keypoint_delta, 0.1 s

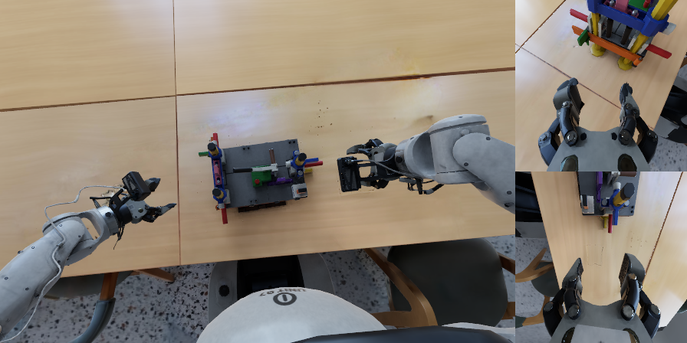R 240 636 145, -35 93 10, -14 -16 98, 69. L -267 767 94, 66 58 48, 60 -2 -80, 69. Camera 909, 0 98 21, 100 0 0

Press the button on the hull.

R510499503500501496499499505 L500500500503500496497500503
